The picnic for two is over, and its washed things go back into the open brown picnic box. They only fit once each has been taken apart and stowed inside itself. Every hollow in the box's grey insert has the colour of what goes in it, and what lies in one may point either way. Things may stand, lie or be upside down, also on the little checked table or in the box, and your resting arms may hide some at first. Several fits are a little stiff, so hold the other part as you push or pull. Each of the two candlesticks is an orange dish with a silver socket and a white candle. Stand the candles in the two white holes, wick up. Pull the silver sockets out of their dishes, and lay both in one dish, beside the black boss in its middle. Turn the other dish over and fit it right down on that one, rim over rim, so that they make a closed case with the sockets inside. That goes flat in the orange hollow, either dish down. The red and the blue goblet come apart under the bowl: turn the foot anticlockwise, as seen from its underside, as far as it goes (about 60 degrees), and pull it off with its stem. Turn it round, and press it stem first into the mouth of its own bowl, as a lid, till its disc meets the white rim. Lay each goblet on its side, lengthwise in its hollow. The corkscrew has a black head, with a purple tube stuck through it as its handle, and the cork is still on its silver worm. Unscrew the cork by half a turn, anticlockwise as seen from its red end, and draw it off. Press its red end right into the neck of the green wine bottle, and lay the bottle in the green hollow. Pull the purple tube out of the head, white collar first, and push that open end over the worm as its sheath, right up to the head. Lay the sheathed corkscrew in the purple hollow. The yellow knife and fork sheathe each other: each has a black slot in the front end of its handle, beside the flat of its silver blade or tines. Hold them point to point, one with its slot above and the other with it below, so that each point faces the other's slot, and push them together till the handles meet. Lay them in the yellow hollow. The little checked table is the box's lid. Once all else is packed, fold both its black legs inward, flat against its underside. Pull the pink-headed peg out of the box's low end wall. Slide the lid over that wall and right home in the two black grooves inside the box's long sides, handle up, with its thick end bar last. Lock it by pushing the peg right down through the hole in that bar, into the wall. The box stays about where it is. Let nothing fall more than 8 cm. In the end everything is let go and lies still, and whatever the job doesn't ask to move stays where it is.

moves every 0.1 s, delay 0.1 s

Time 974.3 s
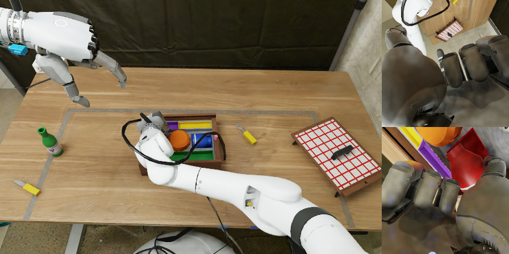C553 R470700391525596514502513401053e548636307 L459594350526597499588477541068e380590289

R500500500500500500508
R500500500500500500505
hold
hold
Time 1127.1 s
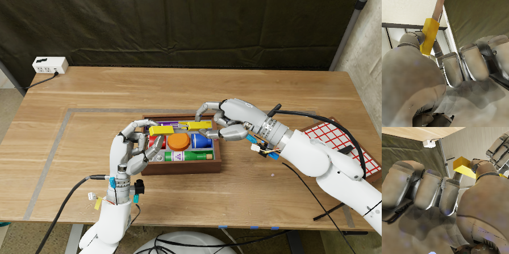C553 R509638360419559499522528406016e616628263 L485626347591466525464468588016e420658240

R499501492
R499502491
R498504490
R497506490
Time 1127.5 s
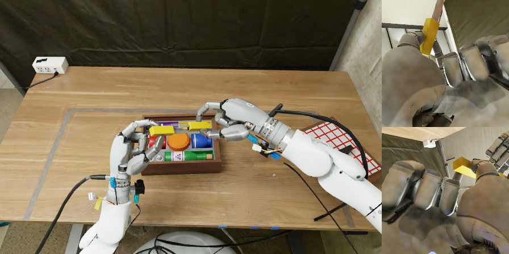C553 R509638359419559499521527406016e617627262 L485626347591467525464468588016e420658240

R495507490
R494508491
R492509492
R492509494
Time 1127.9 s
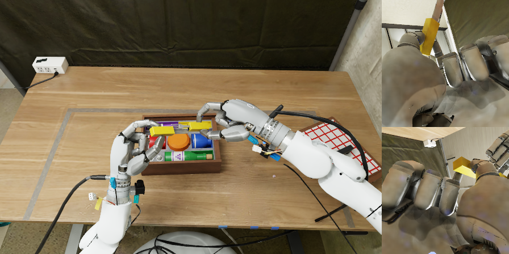C553 R509638359419559499521528406016e617627262 L485626347591467525464468588016e420658240

R492508496
R494505497
R495503497 L502500499
R497501496 L503500499
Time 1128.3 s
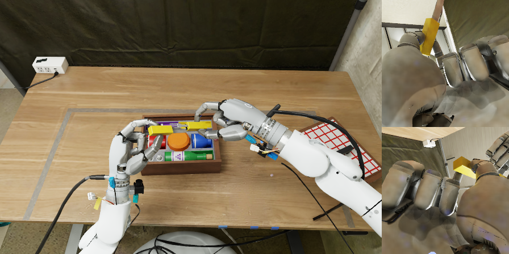C553 R508639360419559499522528406016e616628263 L484626347591466526463469588016e420658240

R499499495 L503500499
R501499493 L503500499
R502499491 L503500499
R500502490 L503501499
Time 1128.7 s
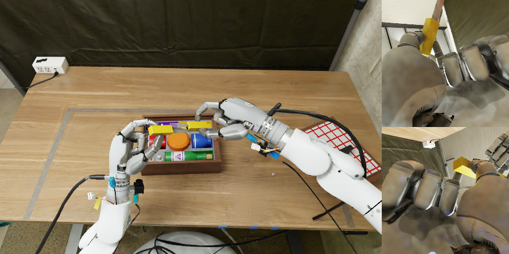C553 R509638360420559498522527406016e616627263 L484626347591466525464468588016e420658240

R498504489
R496506489
R494508489
R492509491
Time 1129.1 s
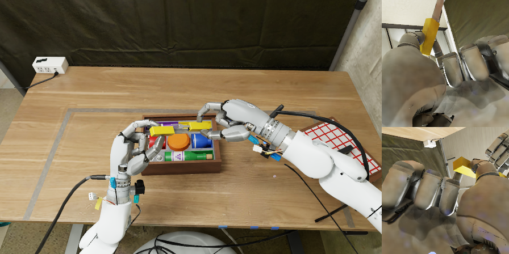C553 R510638359419559499521528406016e617627262 L485626347591467525464468588016e420658240

R491510492
R492506493
R494502493 L501498499
R492500491 L501498499
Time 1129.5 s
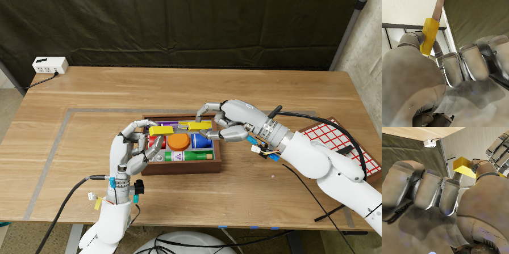C553 R509639360419559499521528406016e616628262 L484627347591467525464468588016e420658240

R489499490 L502499499
R487498488 L502499499
R486497486 L504500498
R484496485 L505500498
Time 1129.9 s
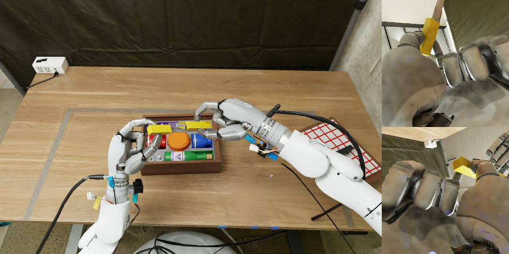C553 R508638360420560500520527406016e616627262 L483626348590466526463469587016e420658240

R483495483500497500490 L507501497
R482494482500496501490 L508502497
R481493480500495501490 L510502496
R500500500500500500490 L512503496500502503490
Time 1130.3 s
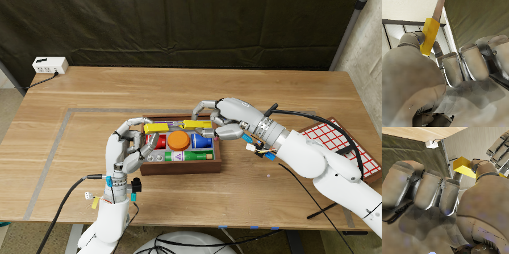C553 R506637360420560501519526405016e616627262 L481625348589464527461469587016e420658240

R500500500 L512504496500502503490
R498500498 L512505495500502502490
R497499497 L511504494500503502490
R497499496 L511503495500503502490
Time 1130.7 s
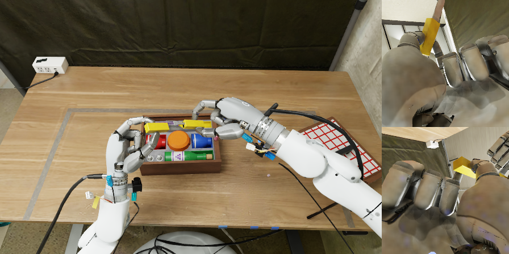C553 R506637360420560501518526405016e616627262 L482625348589465528461469587016e420658240

R497499496 L511503495500503502490
R499500498 L511503494500502502490
R501502499 L510504494500502502490
R503503500 L510503494500503502490
R503503500 L509503495500503502490
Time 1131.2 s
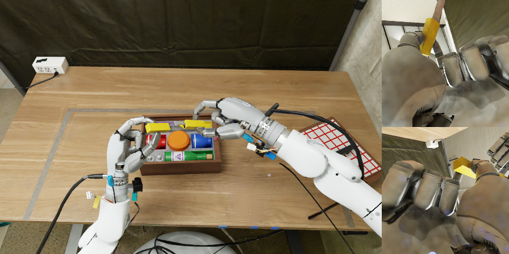C553 R507638361420560501519526405016e616627262 L483625348590466527462469587016e420658240

R501502500 L507502495
L506502495
L506501495
L506501495
L506501495
L506501495
L506501495
L506501495
R502502501 L506501495
R503503502 L506501495
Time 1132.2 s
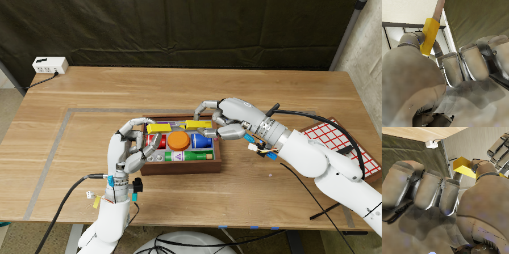C553 R508638361420560501519527406016e616628262 L483626348590466527463469587016e420658240

R503505499499498501490 L506501496
R502507496499496503490 L505501496
R501508493499495503490 L503500496
R500509492499495503490 L501500498
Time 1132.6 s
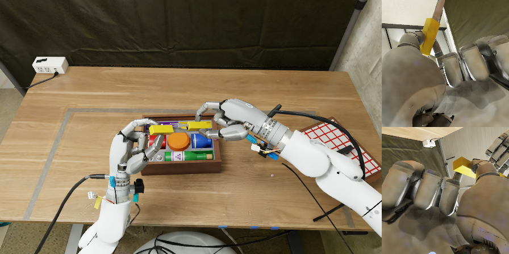C553 R509639360418557498521527406016e616629263 L485626347591467525464468588016e420658240

R498507493499497501490
R497505494 L498499502
R496504494 L498499502
R495503493 L498500502
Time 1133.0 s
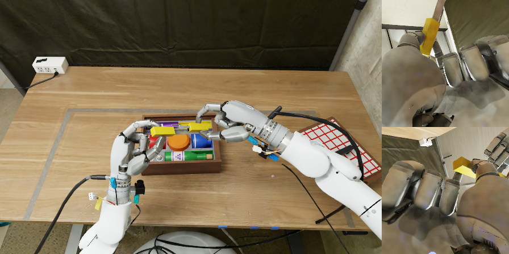C553 R509639359417555496523527406016e615630263 L485626347591467524465468588016e420658240

R495503492 L499500501
R496504491
R496505492
R495505492
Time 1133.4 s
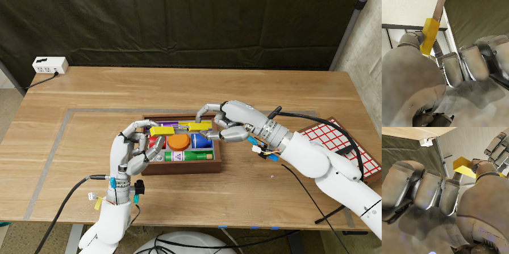C553 R509639359417555496522527406016e615630263 L485626347591467525465468588016e420658240

R495505493
R494505494
R494504494
R495504495
R496503494
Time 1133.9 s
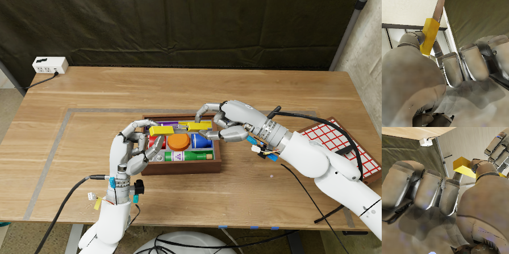C553 R508639360417555496522527406016e615630263 L485626347591467525464468588016e420658240

R497502494
R498502493
R499502492
R498503491
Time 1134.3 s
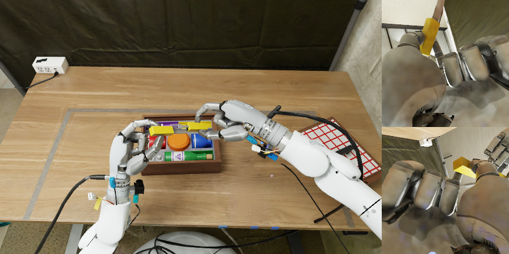C553 R509639360417556496523527406016e615630263 L485626347591467525464468588016e420658240

R497503491
R496505491
R496506490
R494507491
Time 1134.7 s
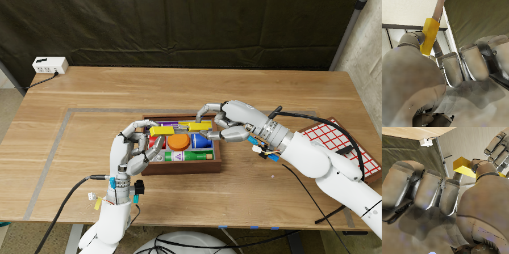C553 R509639359417555496522527406016e615629263 L485626347591467525465468588016e420658240

R493508492
R493507494
R493507495499497499490
R494505495499497499490
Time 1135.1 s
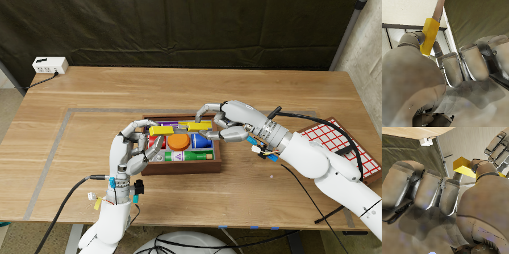C553 R509639360417555497522527406016e615630263 L484626347591467525464468588016e420658240

R495504495
R497502494 L502500499
R498501494 L502500499
R499501492 L503500499
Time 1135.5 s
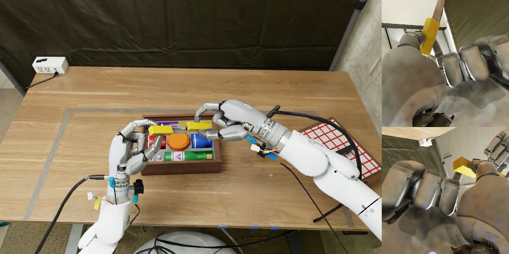C553 R508639360417555495523527406016e614630264 L484626347591467525464468588016e420658240

R499500491 L502500499
R499502490
R498503490
R496505490
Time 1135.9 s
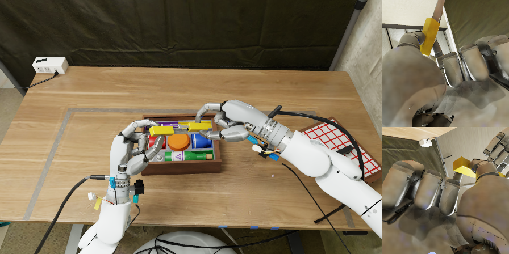C553 R509639359417555496523527406016e615629263 L485626347591467525465468588016e420658240

R495506490
R494507491
R492508492
R493505493
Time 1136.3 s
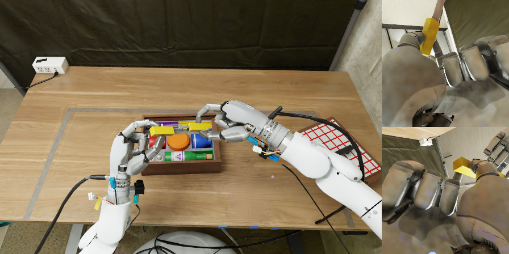C553 R509639359417555496522527406016e615629263 L485626347591467525465468588016e420658240

R494503493
R492501491
R489500489
R487498488
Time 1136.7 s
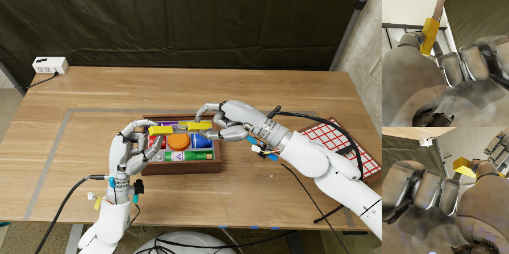C553 R508639360417555496522527406016e615630263 L484626347591467525464468588016e420658240

R486497486 L503501499
R485496485500497500490 L505502499
R484496483500497500490 L507503499
R483495482500496500490 L508504498
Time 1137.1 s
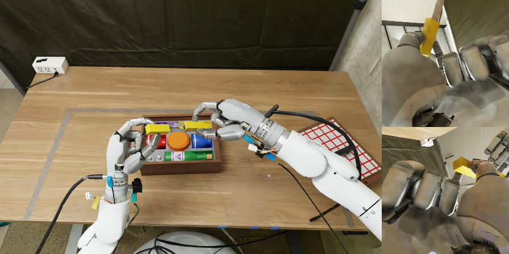C553 R507638360417556497521526406016e615630263 L482625348590465526462469587016e420658240

R482493480501495501490 L510504497
R500500500500500500490 L511505497
R500500500 L511506497499502502490
R498500498 L511507497499502502490
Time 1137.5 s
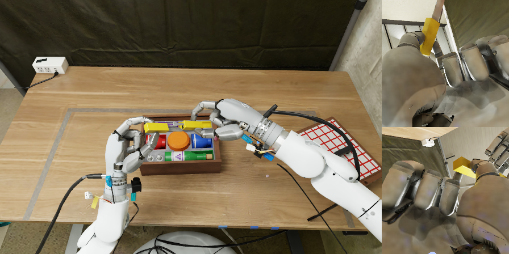C553 R506638360417556498520526405016e615630263 L482624348590465527462469587016e420658240

R497498497 L510505496
R497498496 L510505496500502502490
R497498496 L510505496500502502490
R499500498 L510505496500502502490
R501502499 L510506496499502502490
R503503500 L509505496499502502490
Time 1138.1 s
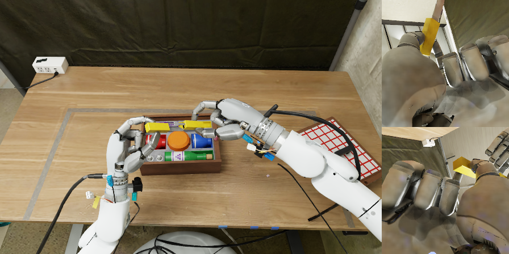C553 R507638360418557498520526405016e615630263 L482625348590465527462469587016e420658240

R502502500 L508504496
L506503495
L505503496
L505503496
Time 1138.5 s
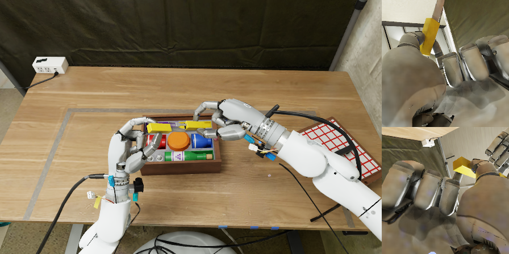C553 R507638360417556498520526406016e615630263 L483625348590466527462469587016e420658240

L505503496
L505503496
L505503496
L505503496
L505503496
R501502500 L505503496
R503503500 L505503496
R503504498499499501490 L505503496
R502505496499498502490 L504502497
R501507494498498503490 L503502498
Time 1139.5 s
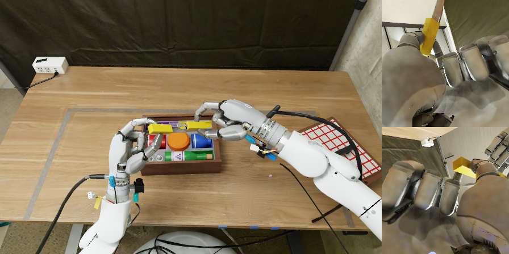C553 R508639360417556497521526406016e615630263 L484626348590466526463469587016e420658240

R501507493498498503490 L501502498
R500507492498498503490
R500507491498497502490
R498505492 L498500502
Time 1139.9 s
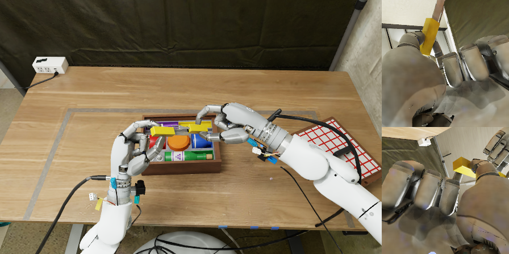C553 R509640359415552495522526406016e614631263 L485626346591467525464468588016e420658239

R497504493 L497499502
R495503493 L497499503
R494502493 L497499503
R495502492 L497499502
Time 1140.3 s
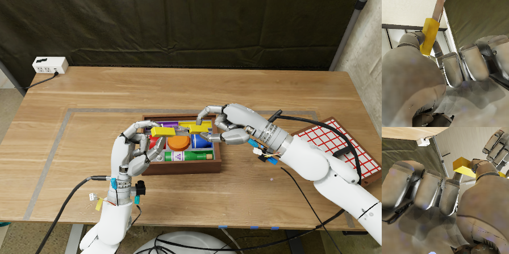C553 R509640359414551494522525406016e614631263 L486626346591467525465468588016e420658239

R495502491 L498499502
R495503491 L498499502
R494504492 L498499502
R494504492 L498499502
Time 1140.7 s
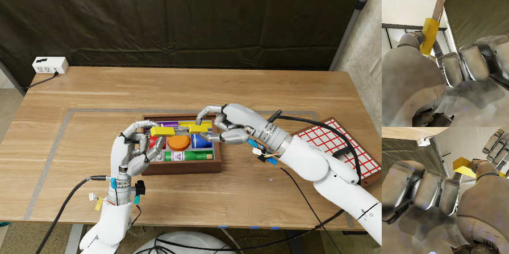C553 R509640359414551494521525405016e614631263 L485626346591467525464468588016e420658239

R494504493 L499499502
R494503494 L499499502
R495502494
R496502494
R497501494
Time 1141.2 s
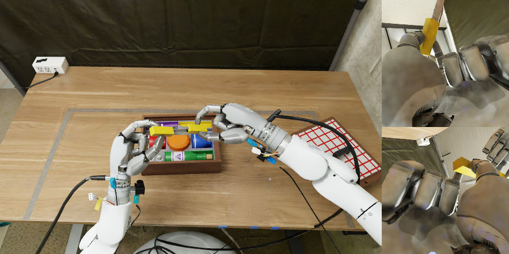C553 R508640359414551494522525406016e614631263 L485626347591467525464469588016e420658239

R498501493
R498500492
R498501491
R498502490
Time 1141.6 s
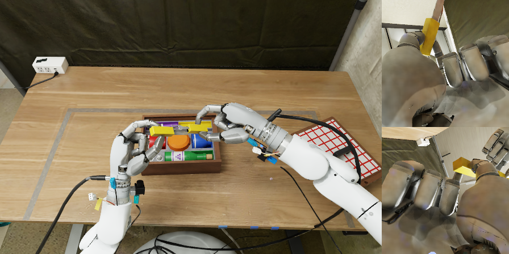C553 R509640359414551494522525406016e614631263 L485626347591467525464469588016e420658239

R496504489
R495506489
R494507490
R492507491
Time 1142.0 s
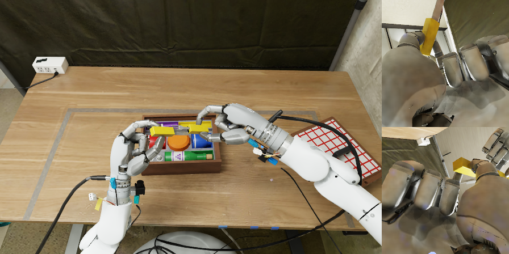C553 R509640358414551494521525405016e614631262 L485626347591467525464468588016e420658239

R492507493
R492507495
R493505495
R494503495
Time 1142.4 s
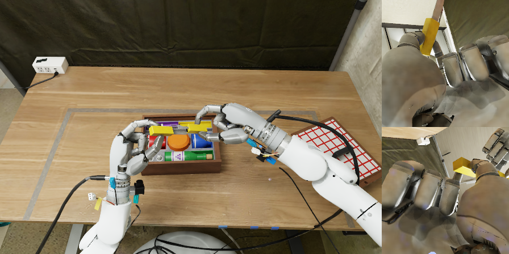C553 R508640359414550494521525406016e614632263 L484626347591467526464469588016e420658239

R497501495 L502499499
R498500494 L502499499
R499500492 L502500499
R500500491 L502500499
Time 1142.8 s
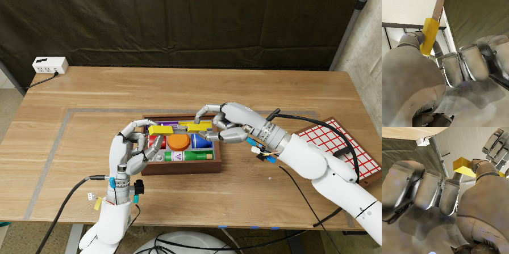C553 R508640359414551493522525406016e614632263 L484626347591466526464469588016e420658239

R500501490
R499503489
R496505489
R494506489
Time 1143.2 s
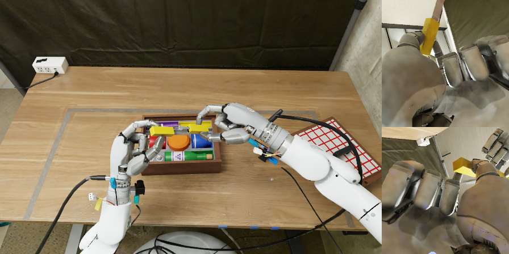C553 R509639358414551494521525405016e615631262 L485626347591467525464468588016e420658239

R493507491
R491508492
R492505493
R494502493
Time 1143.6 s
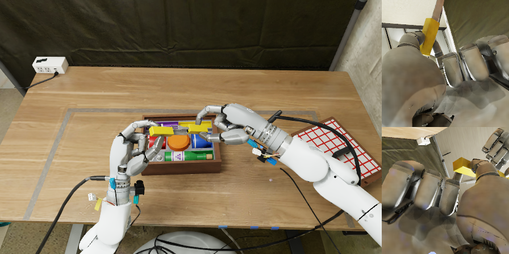C553 R509640358414550494521525405016e614631262 L484626347591467526464469588016e420658239

R492501491 L502499501
R490499490 L502499501
R488497488 L502499500
R486496486 L504500500
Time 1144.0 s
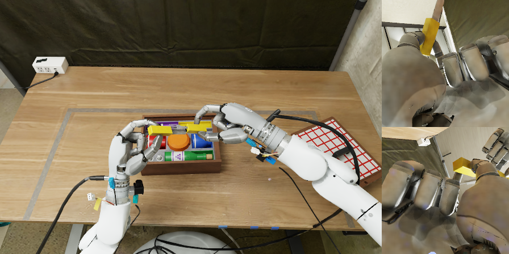C553 R508639359414551494521524405016e614631262 L483626347590466526463469588016e420658239

R485495485501497500490 L505500499
R484494483501497501490 L507501498
R483493482500496501490 L508502498
R482492481500495500490 L510503498500502502490
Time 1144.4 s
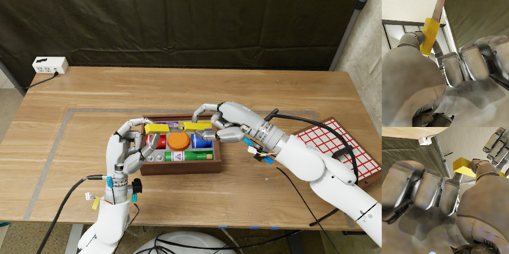C553 R506638359414551496519524405016e614631262 L482625348589465527461469587016e420658239

R500500500500500500490 L511504497500502503490
R500500500 L512505497500503503490
R498500498 L512505497500503503490
R496498497 L511504496500502502490
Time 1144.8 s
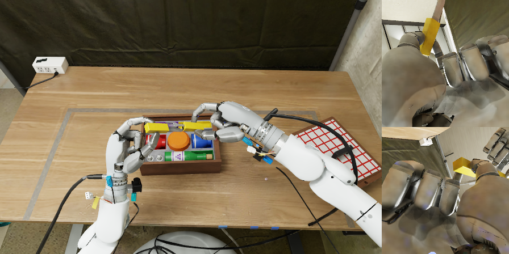C553 R506638359415552496518524405016e614631262 L482625348590465527461469587016e420658239

R497498497 L511504496500502502490
R497498496 L511504496500502502490
R499500497 L510504495500502502490
R501502498 L510504495500502502490
R503503499 L510504496500502502490
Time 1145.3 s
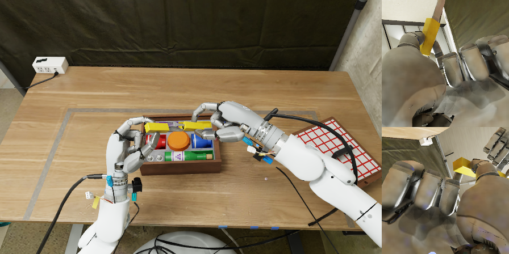C553 R506638359414552496518524405016e614631262 L482625348590465527461469587016e420658240

R503503500 L509504496
R501502500 L508503496
L506502497
L506502497
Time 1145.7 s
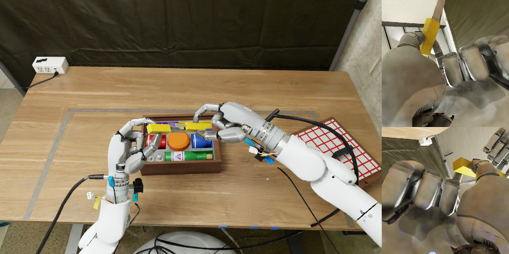C553 R507639359414551496519524405016e614631262 L483626348590466527462469587016e421658240

L506502496
L506501496
L506501497
L506501497
L506501496
R501501500 L506501496
R503503501 L506501497
R503505499499498501490 L506501497
R502506496499496503490 L505501497
R501507495500495504490 L503500498
R499508493500495505490
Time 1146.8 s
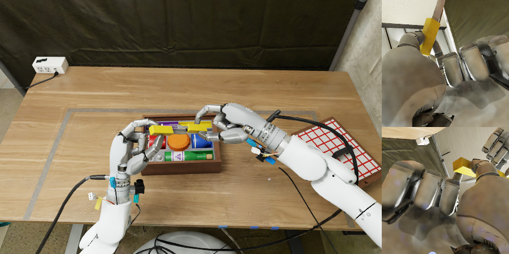C553 R508640359413549493521525405016e613633263 L485626347591467526464468587016e421658239

R498506494500497503490
R496504494 L497499502
R496502494 L497499502
R495502493 L498499502
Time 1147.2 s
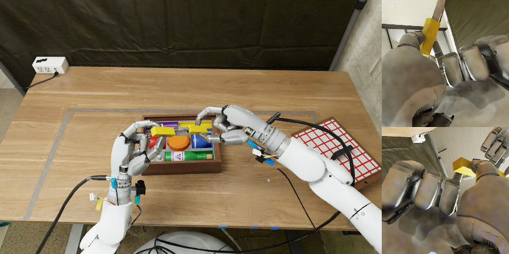C553 R509641359411545491522526406016e611635264 L485626346591467525464468588016e421658239

R495502493 L498499502
R495502492 L498500501
R495503492
R495504492
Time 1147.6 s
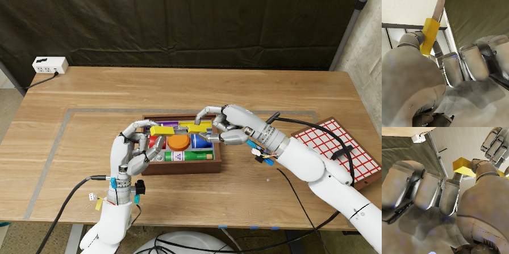C553 R508641359411545492522526406016e611635264 L485626347591467525464468588016e421658239

R495504493
R495504493
R495503494
R495503495
R496502495
R497501494
R498501493
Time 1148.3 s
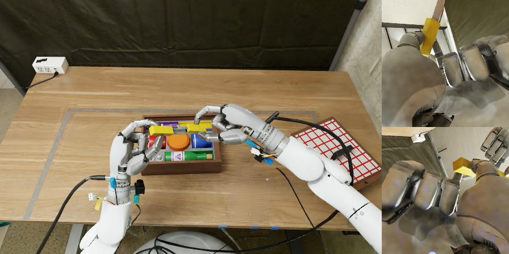C553 R508640359411545492522526406016e611635264 L485626347591466526463468587016e421658239

R499501492
R499501491
R498502490
R497504490
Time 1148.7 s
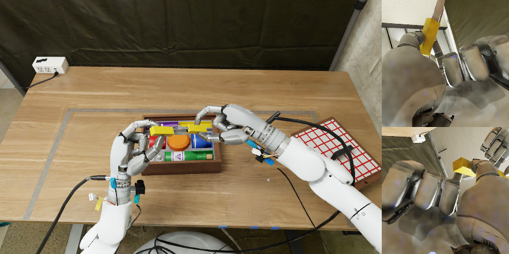C553 R508640359411545492522526406016e611634264 L485626347591466525464468588016e421658239

R496505490
R494506491 L499501502
R493507492500497499490 L499500502
R492506494500497499490 L499500502
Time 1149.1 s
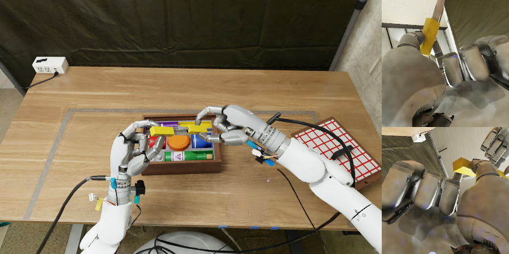C553 R508640358411545492521526406016e611635263 L485626347591466525464468588016e421658239

R492506495500497499490
R494504495
R495503496
R497501495 L502500499
